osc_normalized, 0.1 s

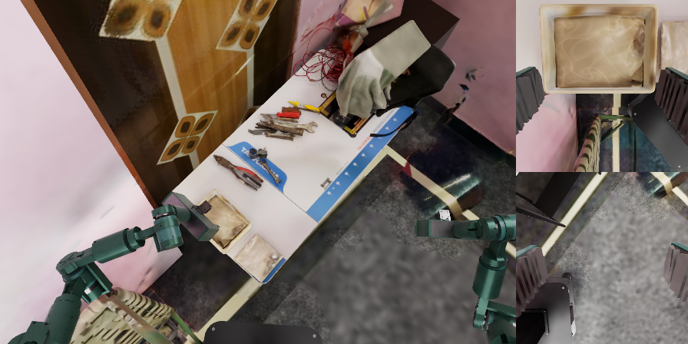R 443 -453 232, 26 0 -97, -1 -100 0, 80. L 453 209 172, 25 -23 -94, -65 -76 1, 79. Camera 71 48 1430, 40 1 -92, 6 -100 2

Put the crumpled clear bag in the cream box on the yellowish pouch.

done
